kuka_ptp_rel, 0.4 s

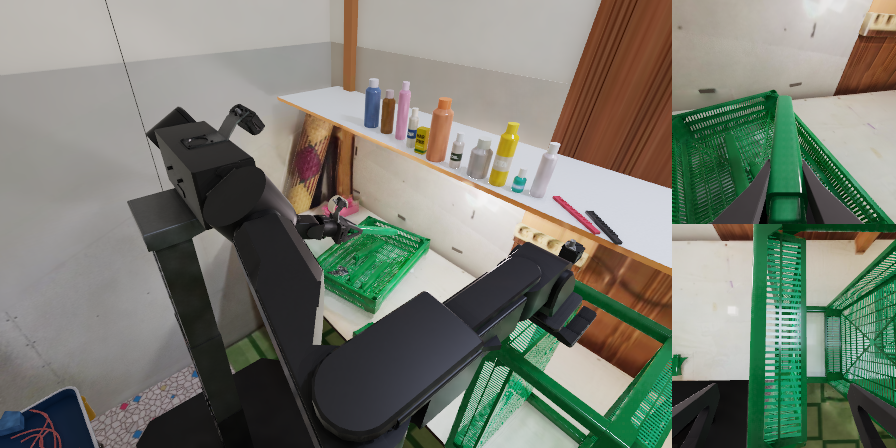R joints 59 80 -64 -98 -85 2 65, 341 -563 429, 50 0 -87, 1 -100 0, 99. L joints 30 -23 -77 105 45 60 -8, 439 28 230, 91 -27 -30, -26 -96 9, 20. Camera -181 -690 900, 49 66 -56, 80 -59 0

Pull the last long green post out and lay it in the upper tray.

R: PTP_REL {A1 -0.22, A2 -3.47, A3 -2.61, A4 -2.34, A5 0.81, A6 1.01, A7 2.79}
R: GRIP(99.8)
L: PTP_REL {A1 -1.14, A2 0.36, A3 4.37, A4 -4.28, A5 1.64, A6 5.38, A7 -0.38}
L: GRIP(0.0)
